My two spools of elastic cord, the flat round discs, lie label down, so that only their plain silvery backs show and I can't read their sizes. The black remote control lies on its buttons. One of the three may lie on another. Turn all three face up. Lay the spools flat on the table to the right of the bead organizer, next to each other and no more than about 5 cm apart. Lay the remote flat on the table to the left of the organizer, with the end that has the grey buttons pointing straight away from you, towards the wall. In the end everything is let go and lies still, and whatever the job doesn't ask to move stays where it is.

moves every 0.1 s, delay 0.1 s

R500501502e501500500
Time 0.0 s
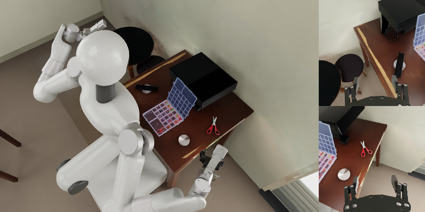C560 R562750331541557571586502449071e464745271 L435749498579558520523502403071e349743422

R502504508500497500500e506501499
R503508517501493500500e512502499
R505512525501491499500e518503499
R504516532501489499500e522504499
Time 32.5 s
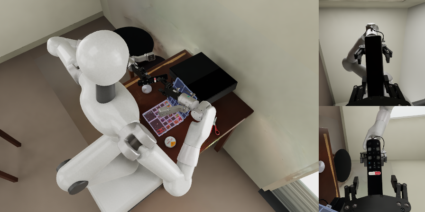C560 R500733418427516567492402515070e523758308 L487735424564484425492401515037e370724475

hold
R498500503500500500488
R497500506500500501488
R497500507500500501492e507494501
R498501507e508492499
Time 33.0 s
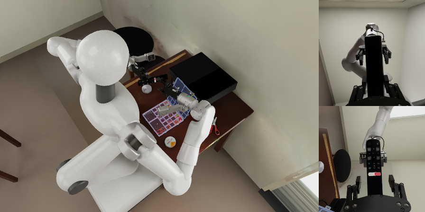C560 R499733420427515567493401515059e523758309 L487735424564484425492401515037e370724475

R499503505
R498501505
R498501505
R499501504
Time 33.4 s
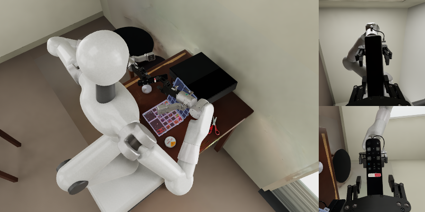C560 R498734422427516567492401515059e525757309 L487735424564484425492401515037e370724475

R499500504e505496500
R500500504e505495500
R501502503
R500501503
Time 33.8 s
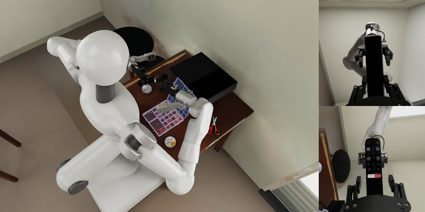C560 R498734423427516567493401515059e526756310 L487735424564484425492401515037e370724475

R499500503
R499500503
R500501504
R500501504
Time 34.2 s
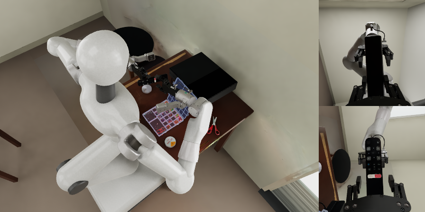C560 R497734424427516567492401515059e526756311 L487735424564484425492401515037e370724475

R499501503
R499501503
R499500504
R500500504
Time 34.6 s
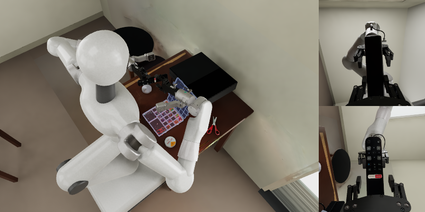C560 R497734426427516567493401515059e526757312 L487735424564484425492401515037e370724475

R500500502
R500501501500500500463
R500501501500500500463
R500501500500500500476
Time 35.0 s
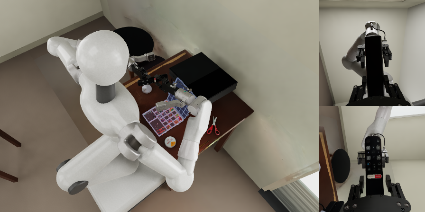C560 R497734426427516567492401515042e526757313 L487735425564483425492401515037e370724475

R500500500500500500486
R500500500500500500486
R500500500500500500486
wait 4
L500500500500500500535
L500500500500500500535
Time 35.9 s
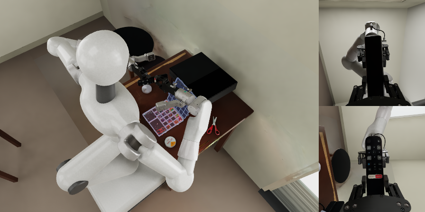C560 R497734426427516567492401515037e526757313 L487735425564483425492401515041e370724475

L500499500500500500526
L500499500500500500508
hold
hold
